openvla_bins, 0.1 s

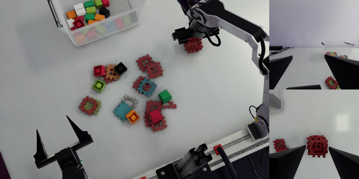R 195 -171 1410, -5 18 98, 95 -28 10, 62. L -229 105 1202, -45 -84 31, 89 -43 14, 88. Camera 1381, 0 -27 -96

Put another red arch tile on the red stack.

127 127 122 128 128 128 182 128 128 128 128 128 128 255
